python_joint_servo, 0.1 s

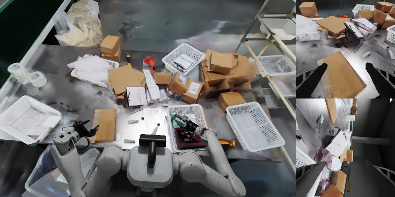R joints -129 -31 109 -117 -45 -42 -6, 364 -175 236, 55 82 -16, 6 15 99, 82. L joints 133 -64 -167 -128 -18 48 -80, 253 403 289, 75 -32 -58, -39 -92 1, 82. Camera -164 21 1305, 54 2 -84, 7 -100 2
right.servo_j([-2.248, -0.546, 1.904, -2.038, -0.792, -0.731, -0.102])
right.gripper.move(0.082)
left.servo_j([2.315, -1.116, -2.909, -2.238, -0.317, 0.837, -1.404])
left.gripper.move(0.082)

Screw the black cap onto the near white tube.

right.servo_j([-2.238, -0.477, 1.807, -2.017, -0.909, -0.845, -0.236])
